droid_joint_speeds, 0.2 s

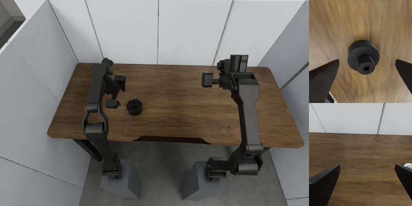R joints 0 76 97 -60 0 -1, 352 -249 285, 77 1 -63, 1 -100 1, 86. L joints 4 102 102 -84 13 -78, 349 229 123, 12 -23 -97, 98 -15 15, 86. Camera -181 25 865, 56 3 -83, 2 -100 -2

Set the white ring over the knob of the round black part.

[0.00, 0.00, 0.00, 0.00, 0.00, 0.00, 0.00, 0.00, 0.06, 0.01, -0.04, 0.01, -0.20, 0.00]
